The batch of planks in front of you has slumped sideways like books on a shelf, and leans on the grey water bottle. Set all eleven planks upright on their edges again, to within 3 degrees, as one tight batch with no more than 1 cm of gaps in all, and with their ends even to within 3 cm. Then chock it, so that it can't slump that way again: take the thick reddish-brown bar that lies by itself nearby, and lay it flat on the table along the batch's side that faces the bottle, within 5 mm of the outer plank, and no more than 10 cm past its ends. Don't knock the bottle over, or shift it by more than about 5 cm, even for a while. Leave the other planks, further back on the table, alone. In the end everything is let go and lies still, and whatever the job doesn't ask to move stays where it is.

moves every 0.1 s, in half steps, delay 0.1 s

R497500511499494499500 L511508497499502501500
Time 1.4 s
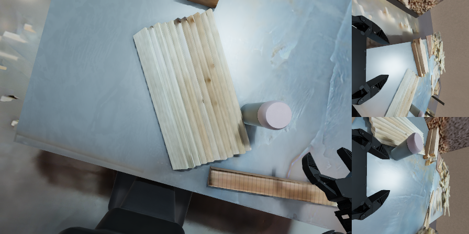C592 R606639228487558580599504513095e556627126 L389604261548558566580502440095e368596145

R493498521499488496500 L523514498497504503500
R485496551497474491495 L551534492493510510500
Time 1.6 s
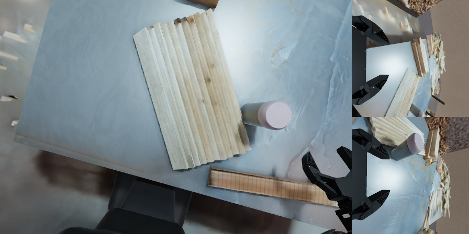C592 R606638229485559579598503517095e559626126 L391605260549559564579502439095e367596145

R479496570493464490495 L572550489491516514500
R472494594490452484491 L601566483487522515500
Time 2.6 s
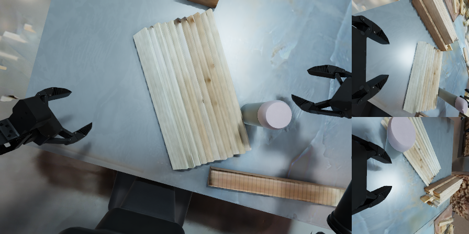C592 R584639275450581531538489592072e591602173 L444641252543585529549505413095e358595193

R428526547489442480495 L623578487484528521500e577494695
R416534534488442481493 L611586485484526527500e610526672
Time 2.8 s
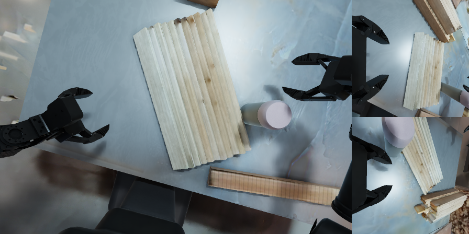C592 R577642279452586517516490598069e588598185 L453645251543587523543503410095e363596207

R413538525488442481495 L612588484483528528500e636544655
R421536513490450481495e455466580 L594568487490526524500e617526624
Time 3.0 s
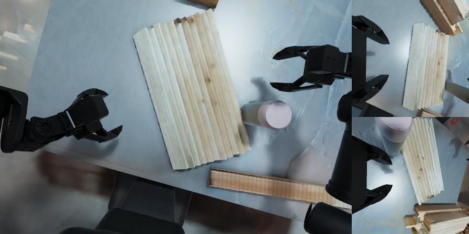C592 R568646282455589503494494600065e583595194 L462653249538591515537500407095e372599219

R429534504490458484500e459468562 L565544493494520517500e581504583
R455526499495470489500 L525516500498508507500
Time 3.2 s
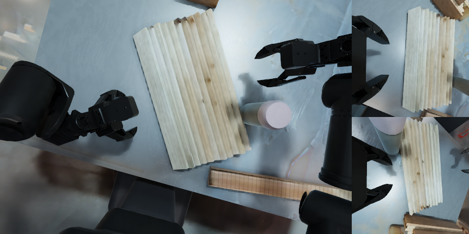C592 R560649282461592494479498598063e579592201 L470658248533594510530499405095e380601227

R469516499496480493500 L504500504
R492506500497492497500
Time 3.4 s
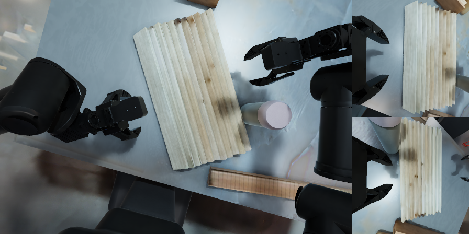C592 R557651282464593490471500596062e576591204 L470658248532594510529500404095e382600229

R496502501 Le494486506
Le494486506
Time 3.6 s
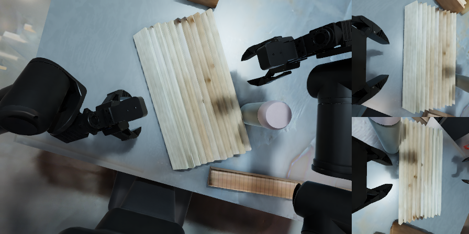C592 R557651282464593489470500595062e576591205 L470658248533594510530499404095e381599230

hold
hold
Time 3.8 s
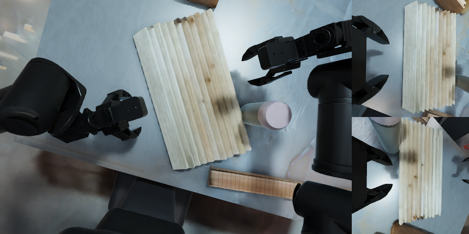C592 R557651282464593489470500595062e576590205 L470658249533594510530500404095e381599230

hold
hold
hold
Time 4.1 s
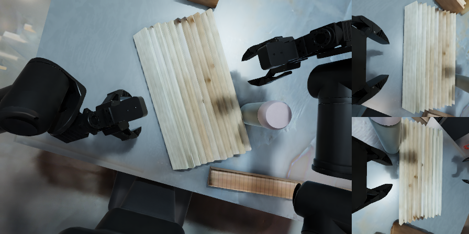C592 R557651282464593489470500595062e576590205 L470658248533594510529500404095e381599230

hold
hold
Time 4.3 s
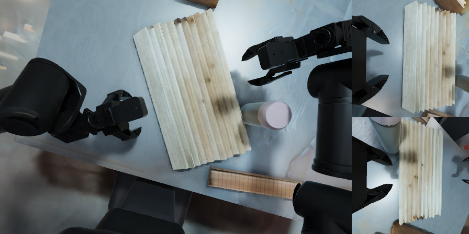C592 R557651282464593489470500595062e576590205 L470658248533594510529500404095e381598230

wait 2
Re518476499
Re531450501
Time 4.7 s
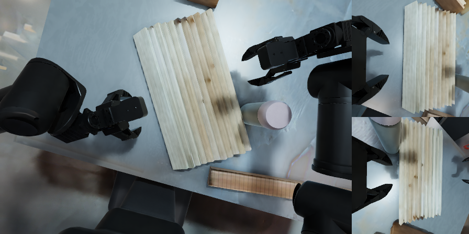C592 R555651283462592489470499595062e577588205 L470658248533594510529500404095e381598230

R511502497499500493500e532434505
R509502497e524430510
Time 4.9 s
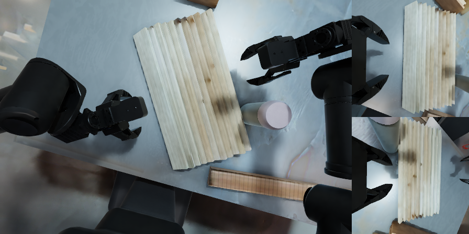C592 R554652282463592487469501595062e579584206 L470658248533594510530500404095e381598230

R515496505e518420513
R524484516506508500500
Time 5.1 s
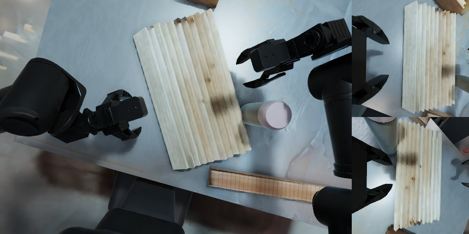C592 R554654280466593484466504594062e579580207 L470658248533594510530500404095e381598230

R522478520507510502500
R515478521508510503500e514456503
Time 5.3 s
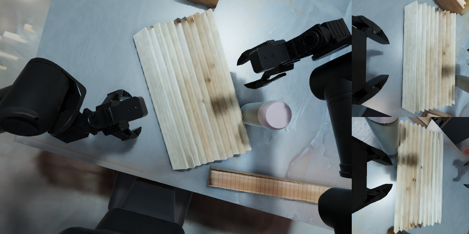C592 R555654280467593484466504594062e580579208 L470658248533594510530500404095e381598230

R512476521510510504500e514456503
R519476520508510503500
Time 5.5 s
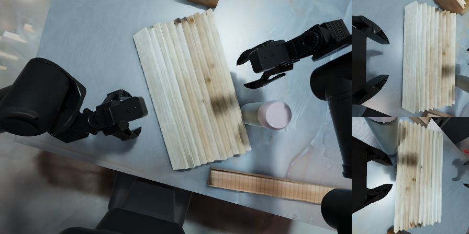C592 R554654280467593485466503594062e580577208 L470658248533594510530500404095e381598230

R519478520507512504500
R511486514504508501500
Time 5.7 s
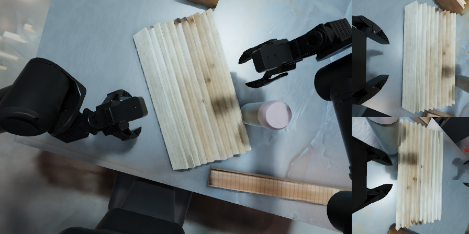C592 R556652281465593487469501595062e581575208 L470658248533594510530500404095e381598230

R508492509
R504496504
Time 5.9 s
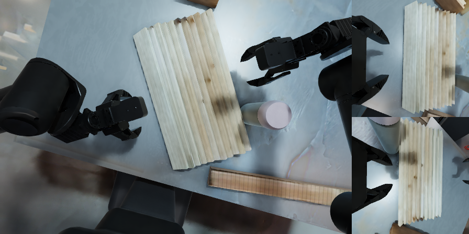C592 R556651282465593488470501595062e581574208 L470658248533594510530500404095e381598230

hold
hold
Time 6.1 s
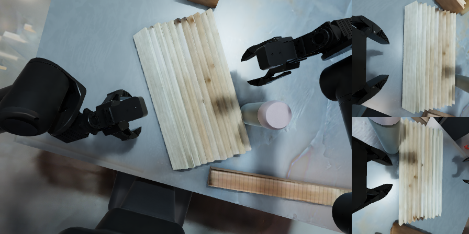C592 R556651282465593489470500595062e581574208 L470658248533594510530500404095e381598230

hold
hold
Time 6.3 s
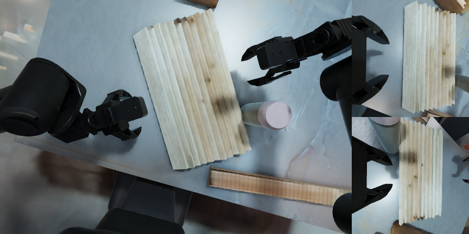C592 R556651282465593489471500596062e581574208 L470658248533594510530500404095e381598230

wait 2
R497512500 L507510504
R494526500 L513520510
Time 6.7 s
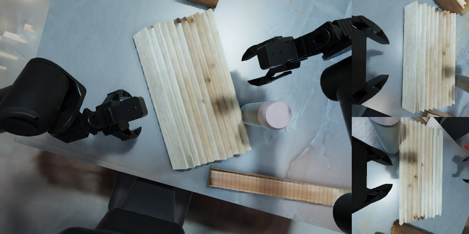C592 R557651283465593489471500596062e581574208 L471659249533594511530501405095e382599230

R487556496 L527542516
R483576494 L535556522e527506516
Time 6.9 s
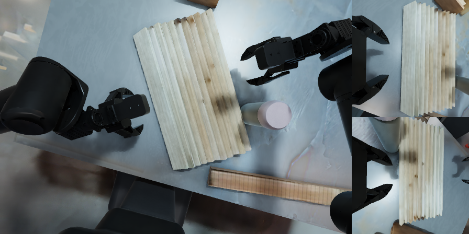C592 R556656283465593490471499596062e579576209 L473662252533594511530501405095e384600231

R479580493 L534554515e521494522
R479572493 L522544517
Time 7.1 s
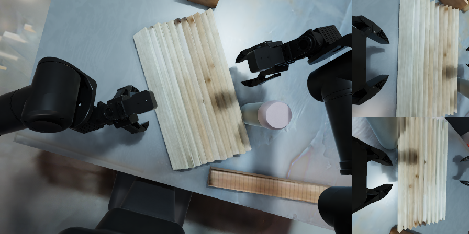C592 R553664283465593489471500596062e576580210 L476668254533594510530500405095e386601232

R469546488 L517536509
R458524482 L513530502
